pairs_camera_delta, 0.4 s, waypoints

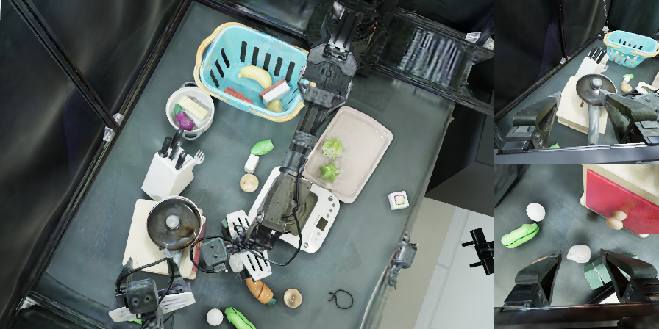R -28 214 1185, -38 48 79, -39 -86 34, 62. L -190 181 1018, -19 -78 60, 98 -22 3, 62. Camera 1250, 0 -27 -96

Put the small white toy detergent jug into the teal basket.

R: position x=+1 y=+2 z=-5 rotation rx=-1.8 ry=-0.6 rz=+0.0 | L: position x=+0 y=-1 z=-2 rotation rx=+0.1 ry=+0.0 rz=+0.1
